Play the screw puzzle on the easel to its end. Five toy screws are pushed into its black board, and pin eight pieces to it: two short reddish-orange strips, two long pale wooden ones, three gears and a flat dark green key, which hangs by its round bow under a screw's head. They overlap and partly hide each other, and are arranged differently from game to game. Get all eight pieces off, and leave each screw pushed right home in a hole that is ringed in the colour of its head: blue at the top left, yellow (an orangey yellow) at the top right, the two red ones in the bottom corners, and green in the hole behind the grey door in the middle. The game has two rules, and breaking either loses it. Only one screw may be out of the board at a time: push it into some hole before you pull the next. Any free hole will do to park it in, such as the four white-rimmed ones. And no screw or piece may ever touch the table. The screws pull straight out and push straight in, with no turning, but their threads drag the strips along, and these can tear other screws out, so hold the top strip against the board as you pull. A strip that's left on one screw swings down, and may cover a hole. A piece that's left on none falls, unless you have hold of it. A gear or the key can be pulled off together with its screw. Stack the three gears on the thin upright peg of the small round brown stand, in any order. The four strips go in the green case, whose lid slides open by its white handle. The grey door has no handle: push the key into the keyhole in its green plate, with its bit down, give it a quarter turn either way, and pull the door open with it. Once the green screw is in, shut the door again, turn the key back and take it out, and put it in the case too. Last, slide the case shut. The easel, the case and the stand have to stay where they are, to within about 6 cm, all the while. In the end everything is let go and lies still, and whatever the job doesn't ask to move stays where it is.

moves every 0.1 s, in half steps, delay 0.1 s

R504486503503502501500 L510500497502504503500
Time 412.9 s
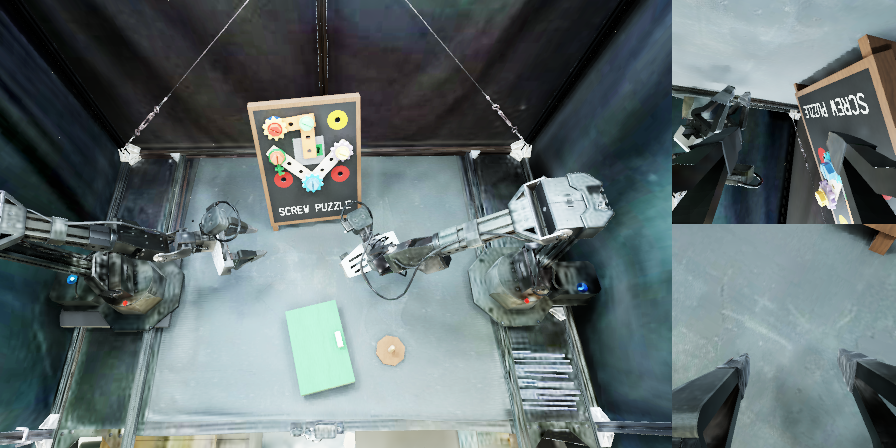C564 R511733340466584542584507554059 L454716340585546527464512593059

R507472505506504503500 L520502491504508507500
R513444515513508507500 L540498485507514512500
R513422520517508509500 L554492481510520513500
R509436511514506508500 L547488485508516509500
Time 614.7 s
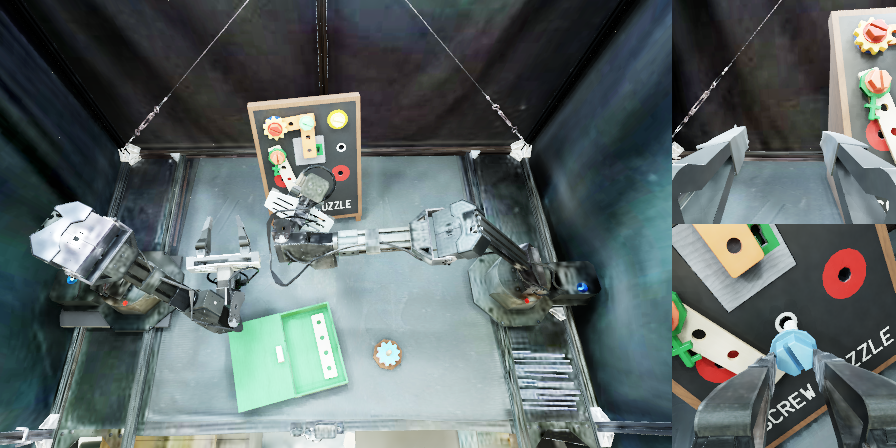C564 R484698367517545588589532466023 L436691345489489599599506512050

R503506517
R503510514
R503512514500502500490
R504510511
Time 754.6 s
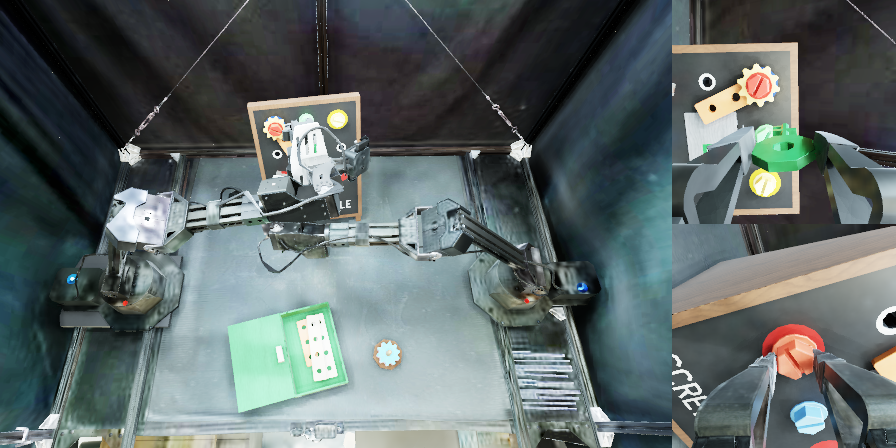C564 R467703377489546588521414547023 L477653369467540586497409542040

R504516539
R502516540
R503516542
R500500500500500500490
R500500500
R501498506
R501502506
R501502506500500500517
R500498504500500500517
R500500504500500500514
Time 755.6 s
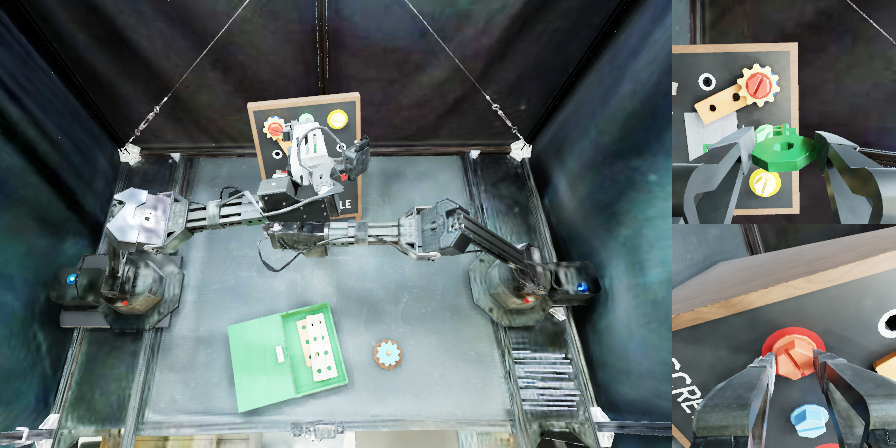C564 R467703377490546588521414547031 L477653369467540586497409542040

R503502505
R501496497
R502492492
R505488484
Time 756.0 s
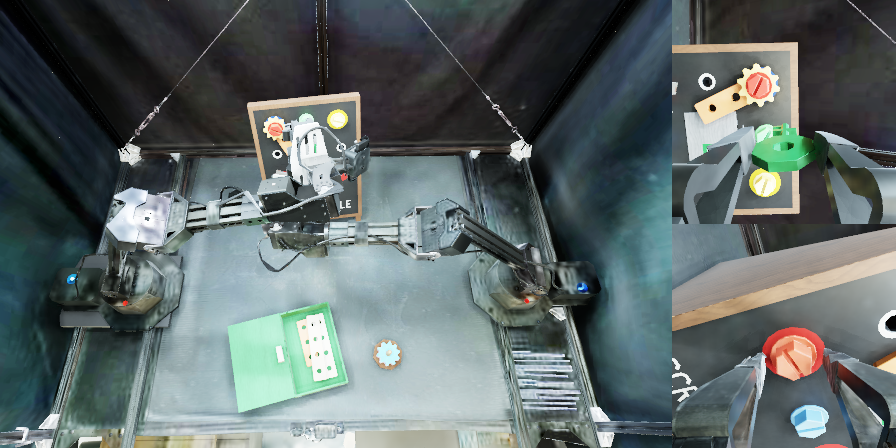C564 R467703377490546588521414547038 L477653369467540586497409542040

R507482475503500501500
R521474460508498502486
R535470453514498504486
R556458457524498502480
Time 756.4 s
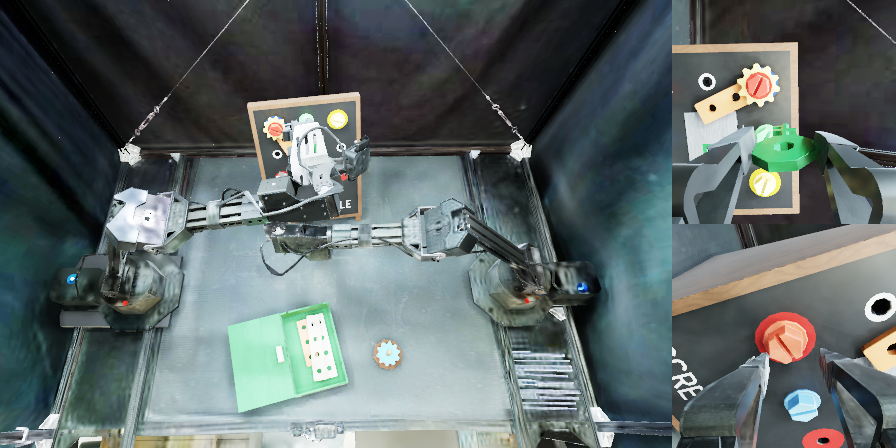C564 R470700373490543590522413544026 L477653369467540586497409542040

R568452471533498502487
R569444505540500503486
R561440532543502503492
R540456551539502501492
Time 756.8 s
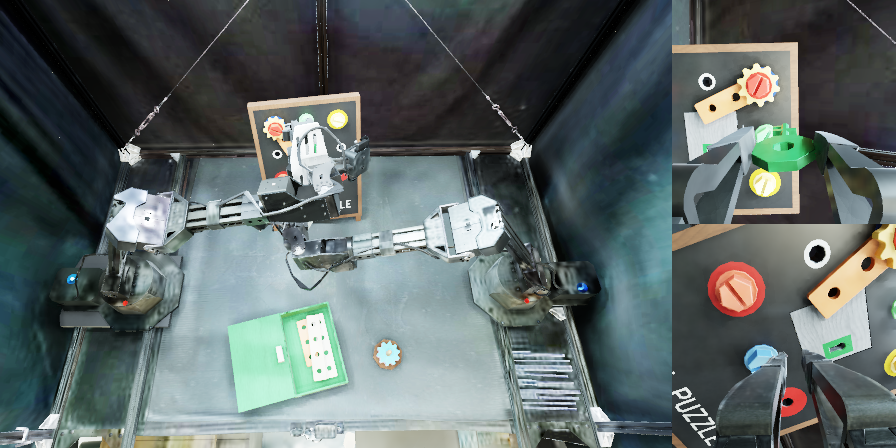C564 R480691371489525596524407527006 L477653369467540586497409542040

R521474557531502499500
R510488554524502498500
R505500538514502497500
R498506529510500497500
